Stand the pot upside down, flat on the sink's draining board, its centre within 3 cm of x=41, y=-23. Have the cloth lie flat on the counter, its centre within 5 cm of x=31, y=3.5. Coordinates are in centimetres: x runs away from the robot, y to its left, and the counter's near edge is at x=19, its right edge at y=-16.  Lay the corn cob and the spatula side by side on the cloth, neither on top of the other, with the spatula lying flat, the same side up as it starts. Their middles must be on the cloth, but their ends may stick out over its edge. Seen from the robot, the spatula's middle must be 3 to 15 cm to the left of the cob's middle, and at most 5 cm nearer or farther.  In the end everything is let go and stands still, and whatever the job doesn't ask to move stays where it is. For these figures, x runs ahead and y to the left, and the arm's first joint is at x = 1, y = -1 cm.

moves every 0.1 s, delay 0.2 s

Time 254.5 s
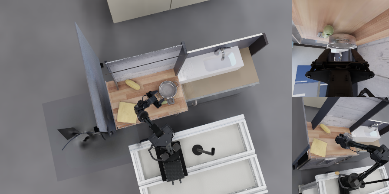C582 R516861301567556548440502580050

R494499501
R496498501
R496499501
R495499501
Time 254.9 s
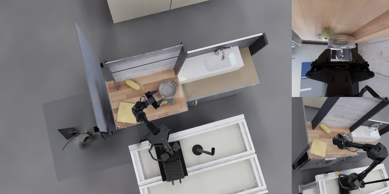C582 R515862301569552550442500581050

R496499501
R498500500
hold
hold
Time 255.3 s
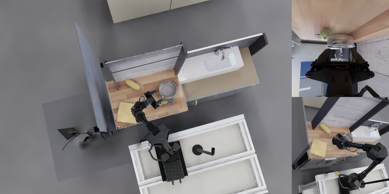C582 R514862301569551551441500581050

hold
R504507502500499499500
R508514505500498499500
R511518505
R512517504498499500500
R513514503
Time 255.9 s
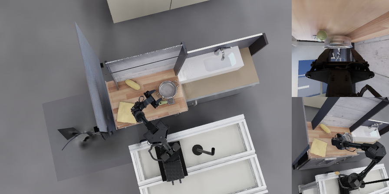C582 R513864303568549555438499579050

R512511503
R508507502499501500460
R506504500499501500460
R505502500499501501465
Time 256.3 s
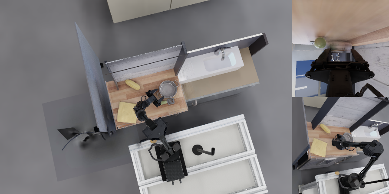C582 R516868305568549555437500578043

R505503499499502501467
R505503499499502501467
R504502500499501501467
R504502500
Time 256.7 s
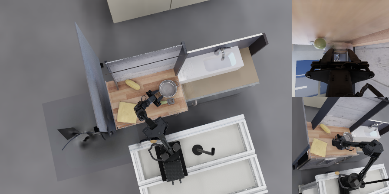C582 R516868305568549555437500578034

R503502499
R502502499
hold
hold
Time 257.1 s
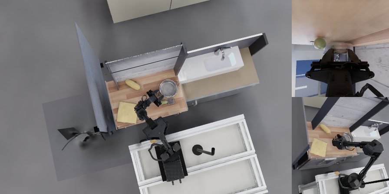C582 R517868305568549555437500578034

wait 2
R500500500500500500514
R500500500500500500506
hold
R499498500
